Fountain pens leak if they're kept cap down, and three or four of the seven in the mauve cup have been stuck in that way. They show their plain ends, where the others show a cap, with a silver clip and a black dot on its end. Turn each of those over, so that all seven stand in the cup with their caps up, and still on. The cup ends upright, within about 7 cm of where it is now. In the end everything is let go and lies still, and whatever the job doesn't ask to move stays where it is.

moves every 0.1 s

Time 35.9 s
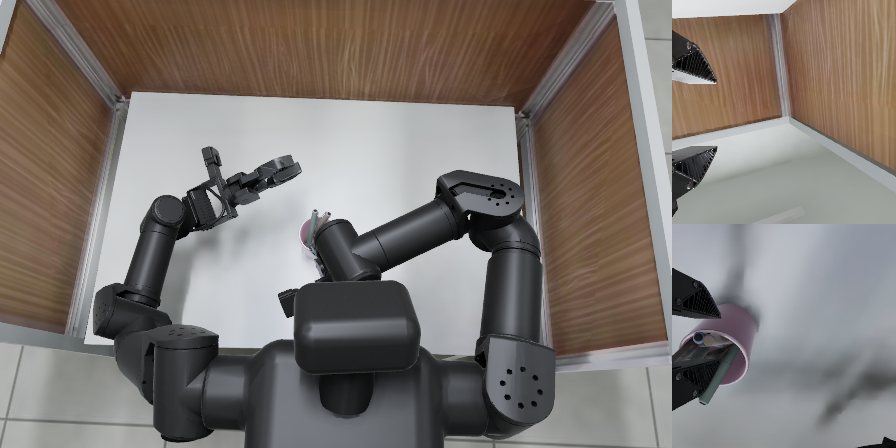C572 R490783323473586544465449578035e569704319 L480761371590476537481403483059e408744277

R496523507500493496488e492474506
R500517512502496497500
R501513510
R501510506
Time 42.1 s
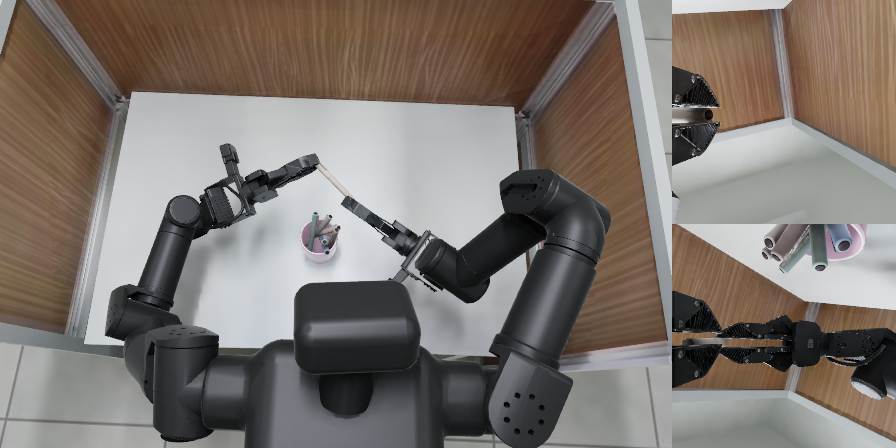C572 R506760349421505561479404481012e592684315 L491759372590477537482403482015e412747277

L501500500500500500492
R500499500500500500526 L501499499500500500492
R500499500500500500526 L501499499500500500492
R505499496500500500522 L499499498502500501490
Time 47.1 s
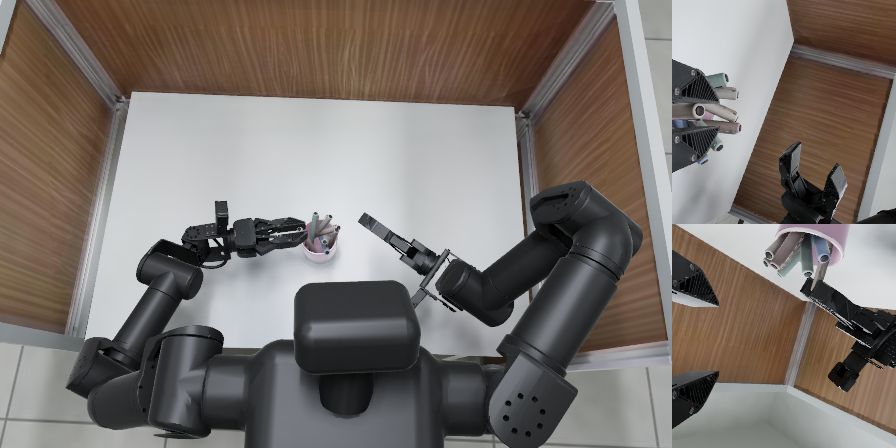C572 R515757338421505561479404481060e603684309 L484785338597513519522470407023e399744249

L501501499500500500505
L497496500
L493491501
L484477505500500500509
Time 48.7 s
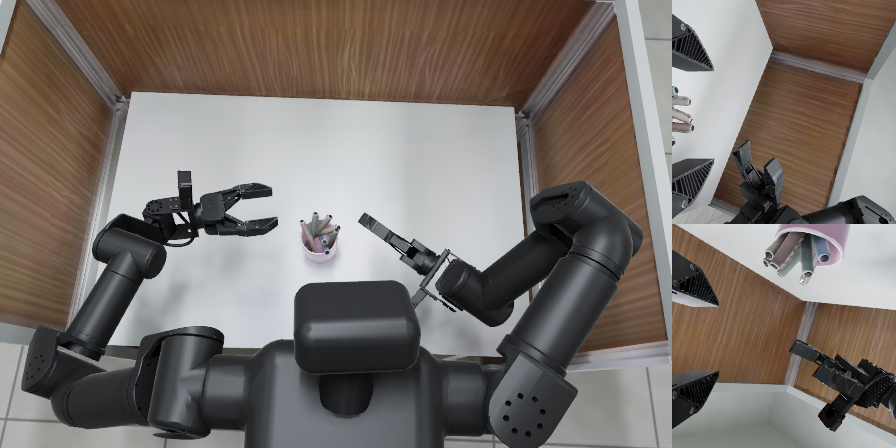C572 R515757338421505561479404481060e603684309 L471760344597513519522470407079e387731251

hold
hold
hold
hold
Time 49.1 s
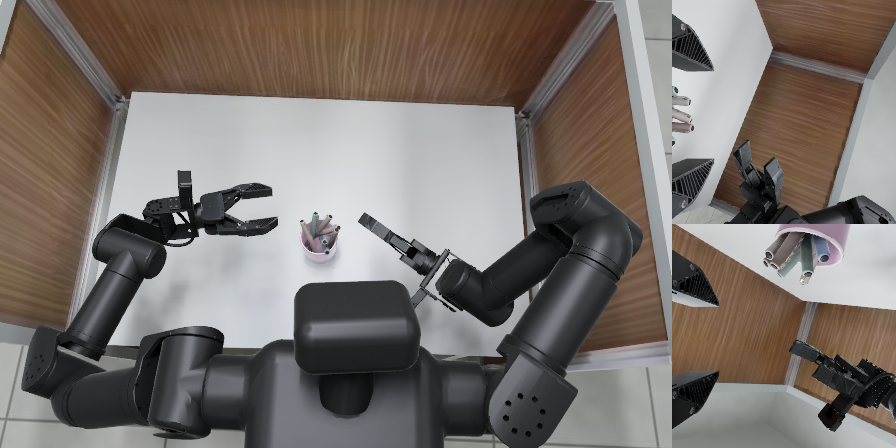C572 R515757338421505561479404481060e603684309 L471760344597513519522470407079e387731251

hold
hold
hold
hold
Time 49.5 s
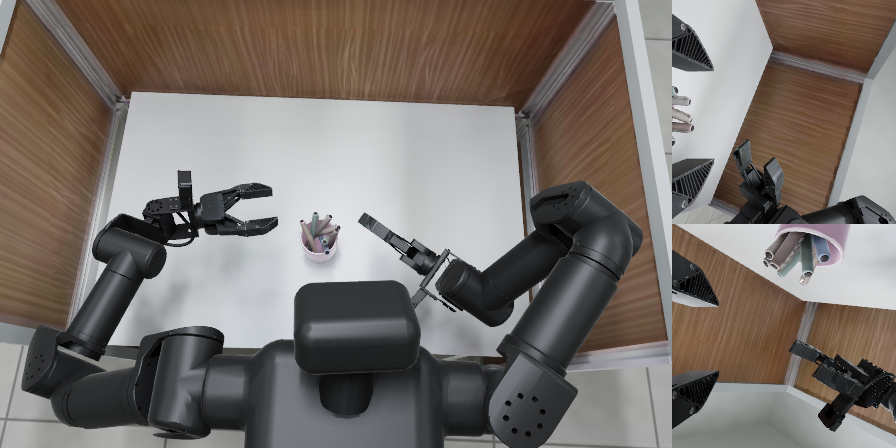C572 R515757338421505561479404481060e603684309 L471760344597513519522470407079e387731251

done
